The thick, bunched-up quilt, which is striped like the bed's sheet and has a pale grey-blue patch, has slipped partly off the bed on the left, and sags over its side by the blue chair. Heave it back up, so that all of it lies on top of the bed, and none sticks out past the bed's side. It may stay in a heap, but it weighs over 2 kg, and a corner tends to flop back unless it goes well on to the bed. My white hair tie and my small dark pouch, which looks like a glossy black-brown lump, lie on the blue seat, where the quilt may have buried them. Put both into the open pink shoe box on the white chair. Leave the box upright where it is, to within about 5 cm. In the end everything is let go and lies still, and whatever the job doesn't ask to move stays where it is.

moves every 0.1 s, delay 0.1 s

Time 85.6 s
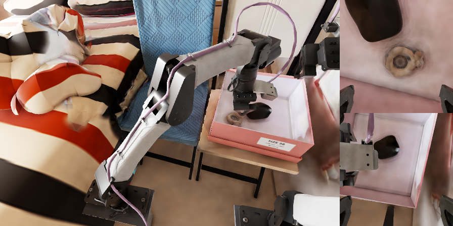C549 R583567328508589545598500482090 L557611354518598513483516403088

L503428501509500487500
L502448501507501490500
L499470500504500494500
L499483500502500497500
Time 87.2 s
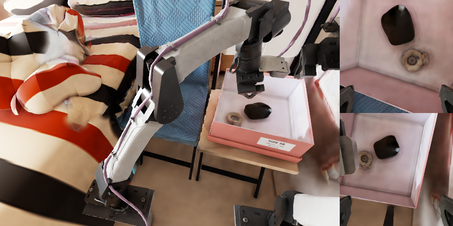C549 R583567328508589545598500482090 L558592354530593521486526405088

L500503500
hold
hold
hold
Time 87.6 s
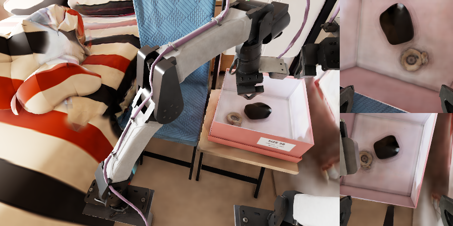C549 R583567328508589545598500482090 L558593354529593521486526405088

hold
hold
hold
hold
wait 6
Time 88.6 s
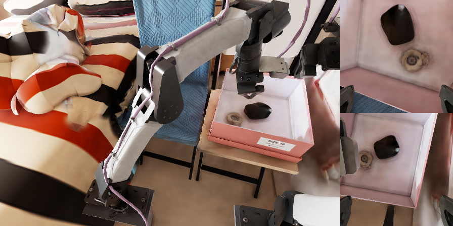C549 R583567328508589545598500482090 L559592355530593521486526405088

done
